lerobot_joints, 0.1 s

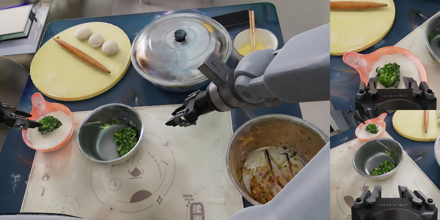R joints -115 -49 44 112 96 3 -23, 420 -111 182, 18 66 -73, 90 -41 -15, 34. L joints 110 27 -36 -105 -91 19 11, 479 324 110, 39 -30 -87, -61 -79 0, 56. Camera -7 -197 856, 55 13 -82, 4 -99 -13
{"right_j1.pos": -114.9, "right_j2.pos": -49.2, "right_j3.pos": 44.2, "right_j4.pos": 112.3, "right_j5.pos": 96.3, "right_j6.pos": 2.6, "right_j7.pos": -23.4, "right_grip.pos": 34, "left_j1.pos": 110.4, "left_j2.pos": 26.9, "left_j3.pos": -36.1, "left_j4.pos": -104.5, "left_j5.pos": -90.9, "left_j6.pos": 18.6, "left_j7.pos": 10.6, "left_grip.pos": 55}

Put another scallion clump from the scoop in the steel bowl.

{"right_j1.pos": -114.9, "right_j2.pos": -49.2, "right_j3.pos": 44.2, "right_j4.pos": 112.3, "right_j5.pos": 96.3, "right_j6.pos": 2.6, "right_j7.pos": -23.4, "right_grip.pos": 34, "left_j1.pos": 110.1, "left_j2.pos": 26.4, "left_j3.pos": -35.4, "left_j4.pos": -104.2, "left_j5.pos": -89.6, "left_j6.pos": 17.8, "left_j7.pos": 11.5, "left_grip.pos": 56}
